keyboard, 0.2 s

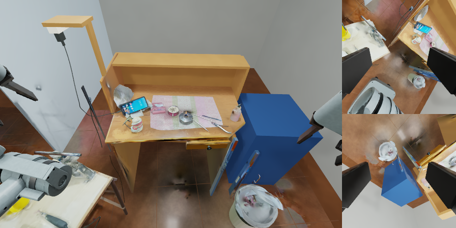R 409 375 254, 0 98 20, -76 -13 63, 88. L -384 264 296, 2 86 51, 74 -35 58, 88. Base. Camera 757, 0 69 72, 100 0 0

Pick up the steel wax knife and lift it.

B 10 -1 0.4
